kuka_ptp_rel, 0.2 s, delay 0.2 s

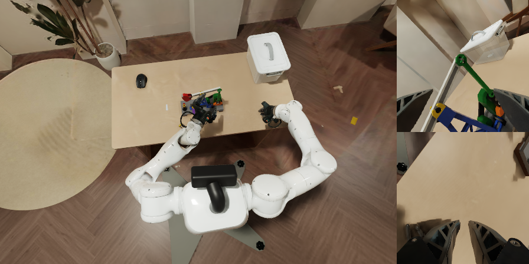R joints -40 -25 24 -74 -25 -32 39, 498 -354 68, 38 30 -87, 65 59 48, 20. L joints 69 -62 -41 -107 4 27 6, 519 -34 213, 85 -49 -19, -49 -61 -62, 85. Camera -32 48 1280, 33 -1 -94, -5 -100 0

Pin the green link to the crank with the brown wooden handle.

R: PTP_REL {A1 1.92, A2 -1.30, A3 -1.46, A4 0.83, A5 -5.66, A6 -2.19, A7 2.51}
R: GRIP(20.3)
L: GRIP(85.4)
